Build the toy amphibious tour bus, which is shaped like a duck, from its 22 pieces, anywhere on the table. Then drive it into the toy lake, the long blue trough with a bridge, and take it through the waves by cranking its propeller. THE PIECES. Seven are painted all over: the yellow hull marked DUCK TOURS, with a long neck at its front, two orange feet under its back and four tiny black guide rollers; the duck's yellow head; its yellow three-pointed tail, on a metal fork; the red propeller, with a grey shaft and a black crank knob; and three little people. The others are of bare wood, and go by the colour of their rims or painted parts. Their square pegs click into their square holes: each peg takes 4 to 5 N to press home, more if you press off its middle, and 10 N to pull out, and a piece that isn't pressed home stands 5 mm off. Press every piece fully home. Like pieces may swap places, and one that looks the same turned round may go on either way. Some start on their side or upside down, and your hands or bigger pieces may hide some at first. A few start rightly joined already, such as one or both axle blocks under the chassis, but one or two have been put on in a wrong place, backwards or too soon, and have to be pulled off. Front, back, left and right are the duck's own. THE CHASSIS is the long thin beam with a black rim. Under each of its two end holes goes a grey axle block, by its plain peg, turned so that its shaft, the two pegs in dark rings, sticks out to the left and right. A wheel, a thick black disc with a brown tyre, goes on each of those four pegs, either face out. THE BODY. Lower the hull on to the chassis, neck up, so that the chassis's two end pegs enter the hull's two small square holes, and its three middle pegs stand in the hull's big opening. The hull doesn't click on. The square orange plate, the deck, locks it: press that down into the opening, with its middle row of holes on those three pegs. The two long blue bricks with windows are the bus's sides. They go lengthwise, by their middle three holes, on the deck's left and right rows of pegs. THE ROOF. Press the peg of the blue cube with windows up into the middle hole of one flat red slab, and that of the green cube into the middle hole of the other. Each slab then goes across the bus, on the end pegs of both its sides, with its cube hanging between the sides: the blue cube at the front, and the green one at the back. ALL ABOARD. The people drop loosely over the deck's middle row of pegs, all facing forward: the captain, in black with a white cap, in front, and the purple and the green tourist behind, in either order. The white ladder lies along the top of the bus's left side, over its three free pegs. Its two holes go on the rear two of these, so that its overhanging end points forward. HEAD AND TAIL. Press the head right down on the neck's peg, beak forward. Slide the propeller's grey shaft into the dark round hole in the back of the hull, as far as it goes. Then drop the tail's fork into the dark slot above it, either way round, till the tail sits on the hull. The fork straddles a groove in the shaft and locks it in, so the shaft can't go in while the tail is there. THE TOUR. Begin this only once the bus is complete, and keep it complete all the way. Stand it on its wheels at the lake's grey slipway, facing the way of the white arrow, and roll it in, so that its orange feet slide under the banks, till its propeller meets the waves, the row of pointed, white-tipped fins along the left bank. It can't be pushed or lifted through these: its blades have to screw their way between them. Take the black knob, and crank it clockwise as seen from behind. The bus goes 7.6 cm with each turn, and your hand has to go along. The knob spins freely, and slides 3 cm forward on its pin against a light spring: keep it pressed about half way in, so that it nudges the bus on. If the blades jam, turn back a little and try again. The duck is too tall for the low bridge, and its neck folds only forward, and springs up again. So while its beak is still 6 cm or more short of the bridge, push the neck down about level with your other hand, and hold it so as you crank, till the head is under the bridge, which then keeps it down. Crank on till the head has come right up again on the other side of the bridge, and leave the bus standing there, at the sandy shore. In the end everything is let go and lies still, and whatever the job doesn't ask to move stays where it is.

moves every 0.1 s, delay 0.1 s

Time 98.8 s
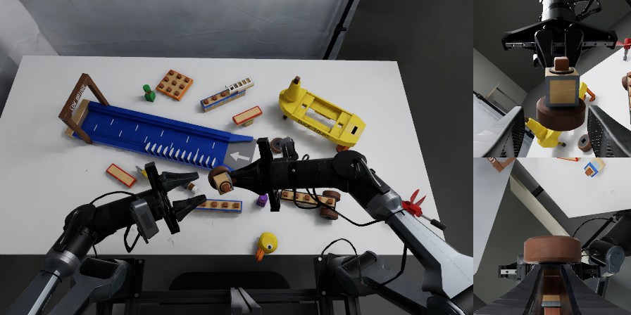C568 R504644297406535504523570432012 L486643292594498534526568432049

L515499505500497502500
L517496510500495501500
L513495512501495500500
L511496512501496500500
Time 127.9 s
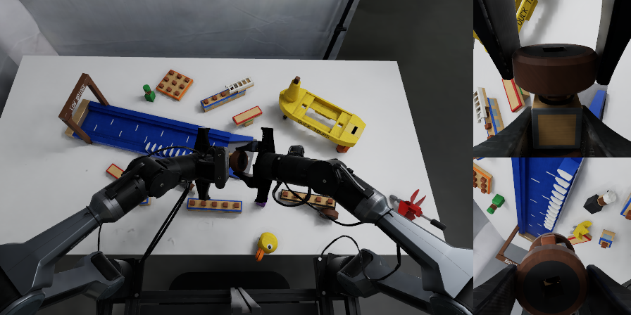C568 R507656311431563536493544410051 L499662316559568544503553415031

R502498504 L503497498
R502498504 L503497498
R502498505 L503497498
R503497505 L502497498
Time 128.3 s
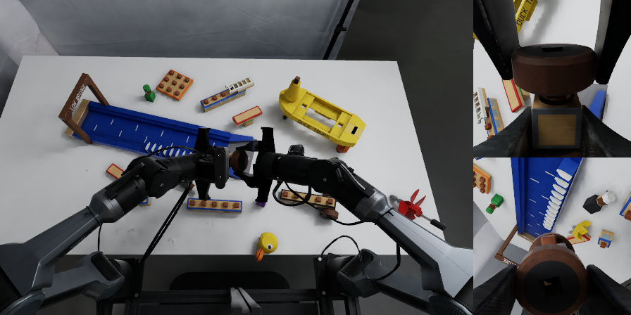C568 R507656311431563535494544410051 L499662316559568544503553415031

R502497505 L503497498
R502498505 L503497498
R500499503 L502497498
R498500501 L502497498
L503497498
R499500502 L503497498
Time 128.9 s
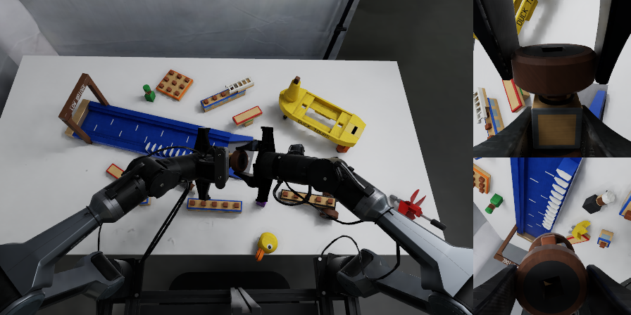C568 R507656311431563535494543410051 L499662316559568544503553415031

R500500502 L503497498
R500500502 L503497497
R500500502 L503497497
R500500502 L503497498
R500500502 L503497498
R500500502 L503497498
R500500502 L503497497
L503497497
L503497497
R501498501 L503497498
R501496501 L503497497
R502496503 L503497497
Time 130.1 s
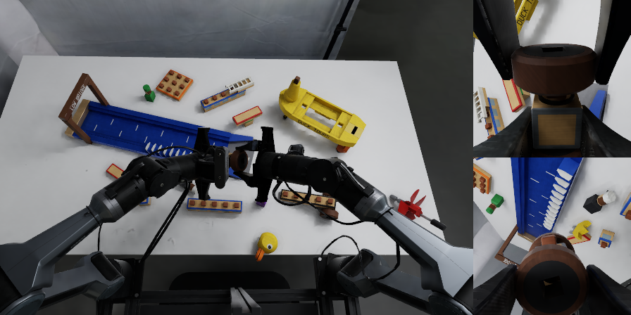C568 R507656311431563535494543410051 L499662316559568544504553415031

R503497504 L503497497
R504499504 L503497497
R504500503 L503497497
R503501501 L503497497
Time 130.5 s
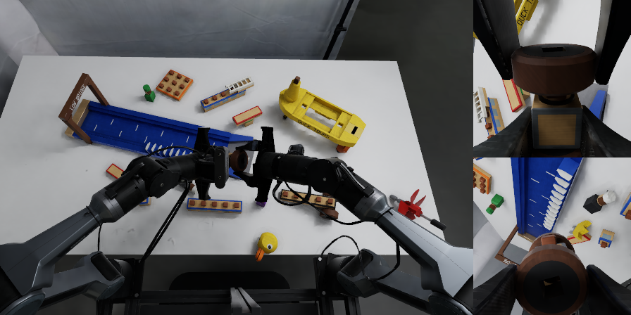C568 R507656311431563535494543410051 L499662316559568544504553415031

R503502499 L503497498
R502501498 L502498498
R501500497 L502497498
R501498498 L502497498
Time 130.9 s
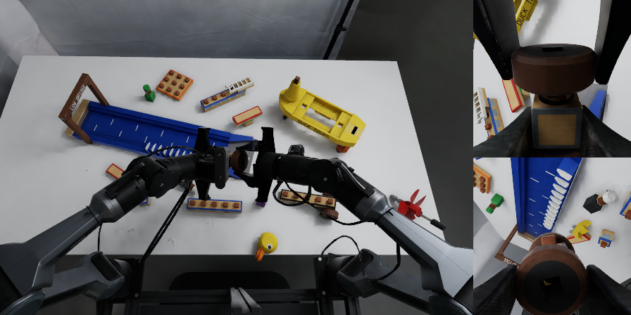C568 R507656311431563535494544410051 L499662316559568544503553415031

R500497498 L502497498
R500495501 L502497498
R500494503 L502497499
R502494505 L502497499
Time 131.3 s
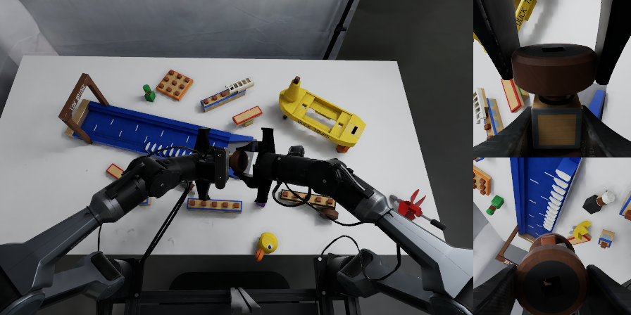C568 R507656311431563536493543410051 L499662316559568544503553415031

R503495507 L502497499
R503498506 L502497499
R504500506 L502497499
R504502503 L502497499
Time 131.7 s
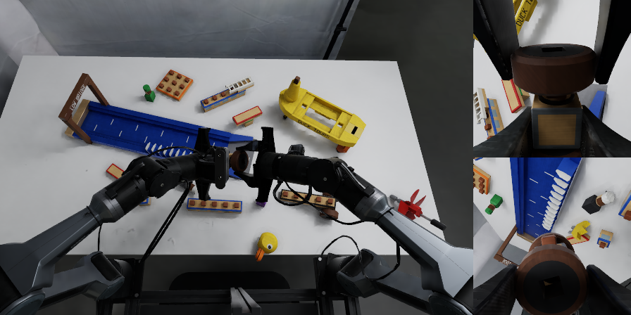C568 R507656311431563535494543410051 L499662316559568544503553415031

R503503500 L502497499
R502502498 L502497498
R501501496 L502497498
R499498496 L501497499
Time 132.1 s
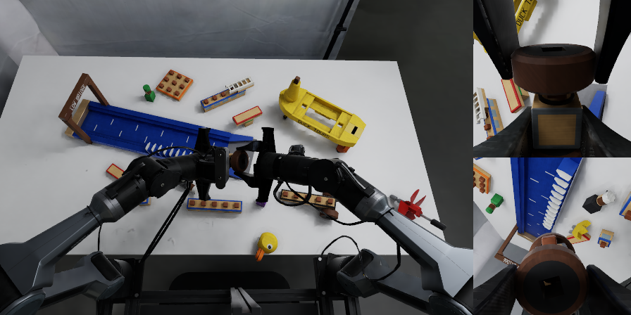C568 R507656311430563535494543410051 L499662316559568544503552415031

R497495497 L502496499
R498496500 L502496499
R500497503 L502496500
R500498505 L502496500
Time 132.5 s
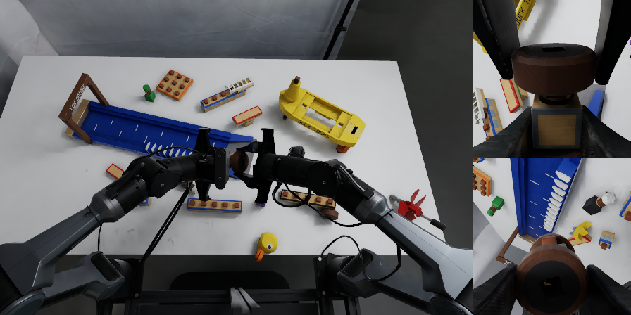C568 R507657311431563536493543410051 L499663315559568544503552415031

R500498505 L502496500
R499498503 L502496500
R499498503 L502496499
R500498503 L502496499
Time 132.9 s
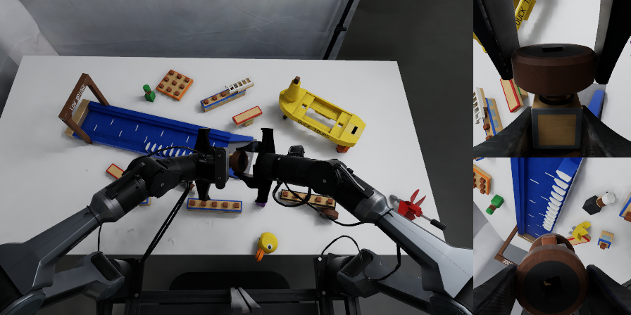C568 R507657311431563536494544410051 L499663315559568544503552415031

R500498503 L502496499
R500498503 L502496499
R500498503 L502496499
R500498503 L502496499
R499498503 L502496499
R500498503 L502496499
R500498503 L502496499
R500498503 L502496499
R499498503 L502496499
R500498503 L502496499
R500498503 L502496499
R500498503 L502496499
R500498503 L502496499
R503496501 L502496499
R506494500500502501490 L502496499
R512491497 L502496499
R517488494 L502496499
R521486492 L500498500
R523488489 L497500503
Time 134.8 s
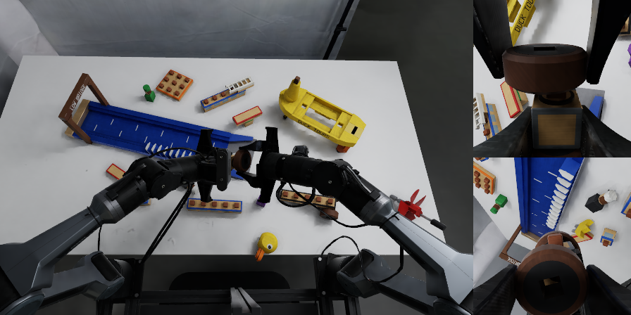C568 R509655311431562537492544410051 L500661314560567543503552415031

R524490485 L494501506
R525491484497499499490 L494502506
R524492485 L493502506
R521493486 L493503506
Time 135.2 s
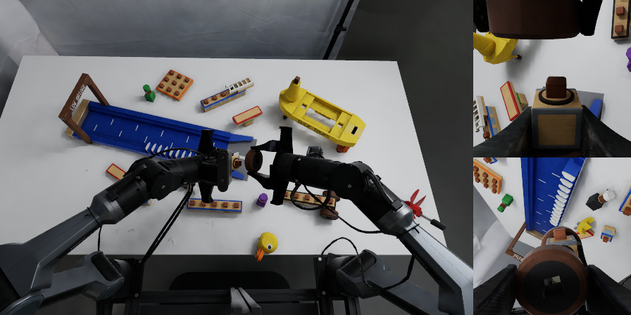C568 R516649308431561538490544411051 L501661314561567543503552415031

R517494487 L493503506
R514494488 L493503506
R512495490 L493503506
R511495491 L493503506
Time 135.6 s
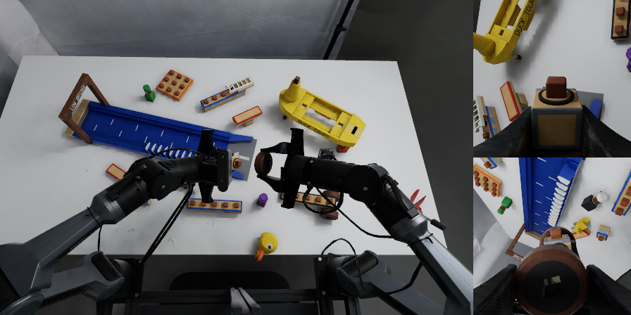C568 R520647306431562537490543410051 L501661314561567543503552415031

R511495491 L493503506
R508496492 L493503506
R508495492 L493502506
R508494492 L494502505
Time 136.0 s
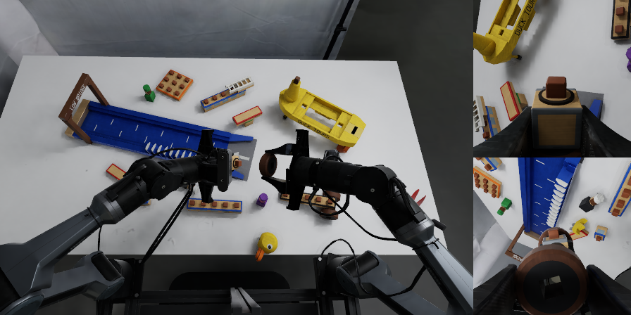C568 R523646305431562537490542410051 L501661314561567543503552415031

R507495492 L496502503
R505496493 L497502502
R504497494 L497502502
R504498495 L497502502
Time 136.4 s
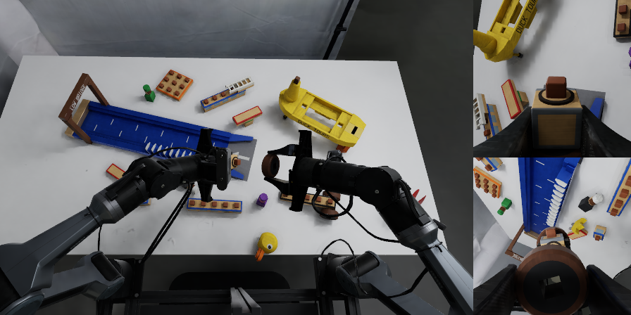C568 R524646304431562537490542410051 L501661314561567543504552415031

R503498495 L497502502
R503497495 L497502502
R503497495 L497502502
R503498495 L497502501
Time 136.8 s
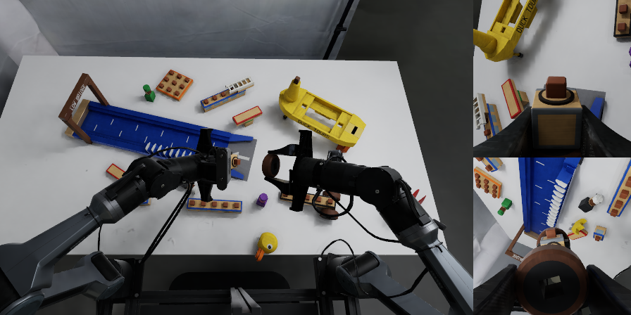C568 R524646304431562537490542410051 L500661315561567543504552415031

R503498495 L498502501
R502497495 L499502500
R502497495
R502498495
R502498495 L499502500
R502498495
R502498495
R502498495
R502498495
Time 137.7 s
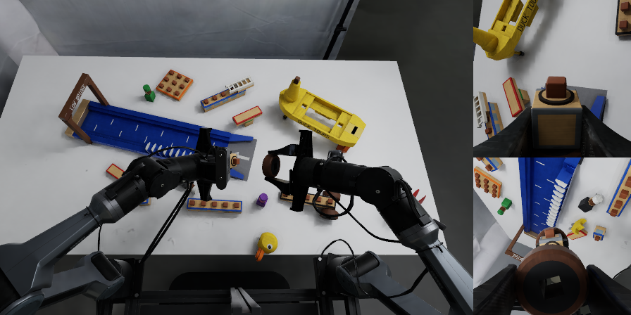C568 R524646304431562536491542410051 L500661315560567544504553415031

R502499497
R501499498
hold
hold
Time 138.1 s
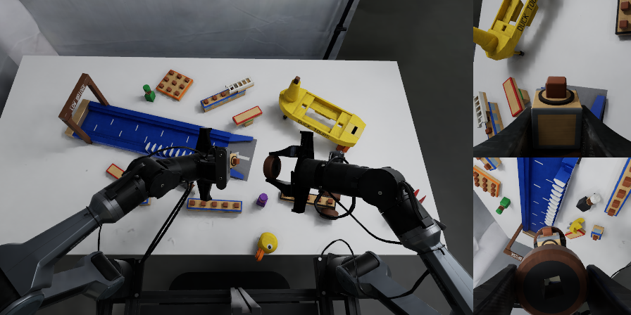C568 R525645303431563536492543410051 L500661315560567544503553415031

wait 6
R497503502
R493505503499501501490
R487508506
R483512509498502501490
R480516512497503501490
R480518513497503501490
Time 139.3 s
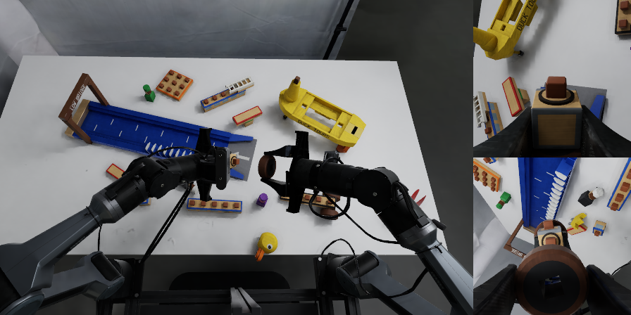C568 R521645304430561536491543410051 L500661315560567544503553415031

R480518512497503500490
R482516511498502500490
R485513509
R488511508499502501490
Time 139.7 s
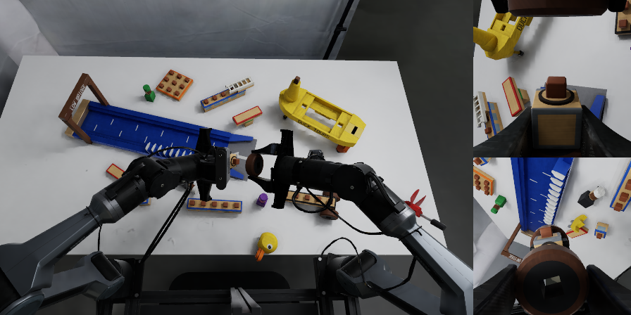C568 R515650307430562535490540409051 L500661315560567544503553415031

R489509507
R490509506
R490509506
R493508505
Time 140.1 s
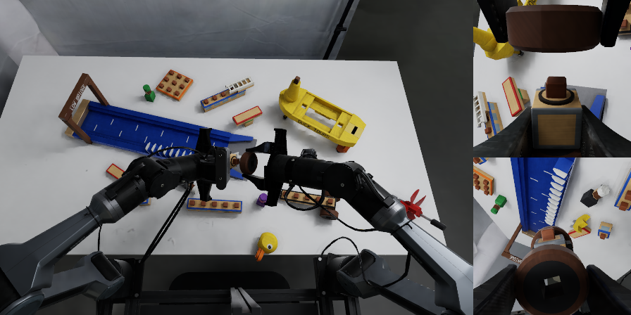C568 R512652308430562536489540409051 L500661315560567544503553415031

R493508505498501500490
R492508505
R493506504
R494503504
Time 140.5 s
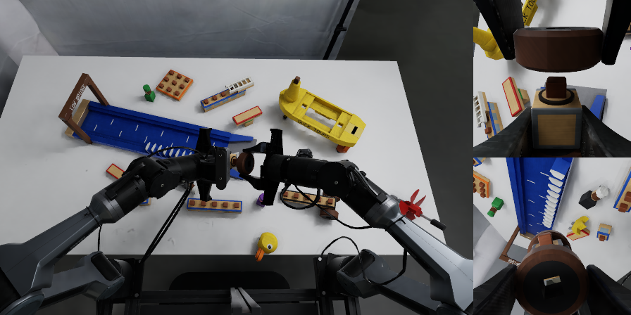C568 R510654309430563535489538408051 L500661315560567544503553415031

R496502503
R497502503
R497502503
R497502503
R497502503
R497502503
R497502503
R497502503
R497502503
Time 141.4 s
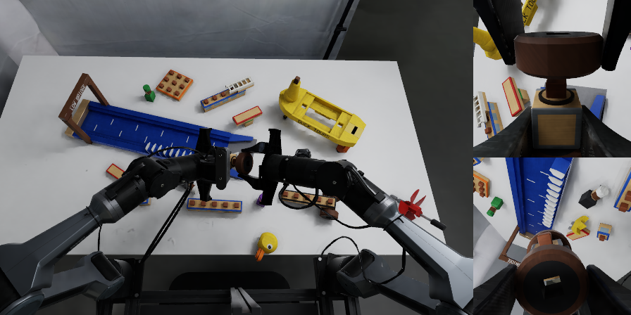C568 R510654309430563534489538408051 L500661315560567544503553415031

R498502503
R499501502
hold
hold
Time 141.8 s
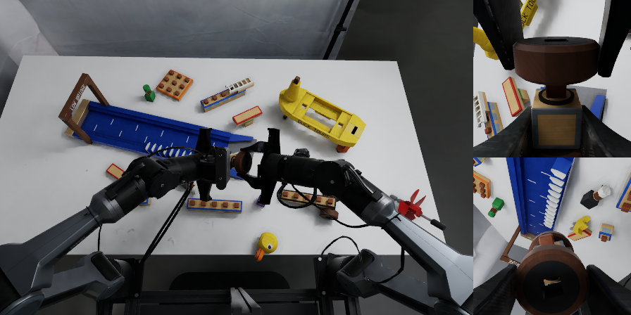C568 R509655310430563535488538408051 L500661315560567544503553415031

hold
R499501500
R499502500
R498502501
R497503501
R497503501
R497502501
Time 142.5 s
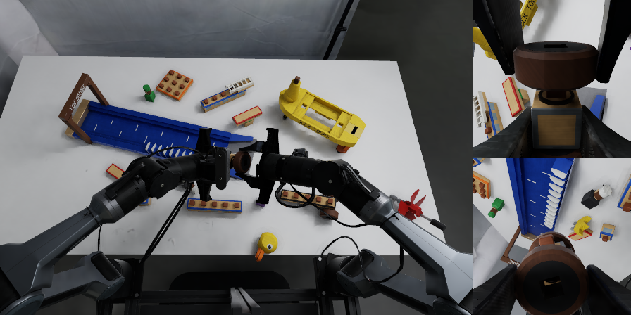C568 R508655310430562535488538408051 L500661315560567544503553415031

R497502501
R497502501
R497502501
R497502501
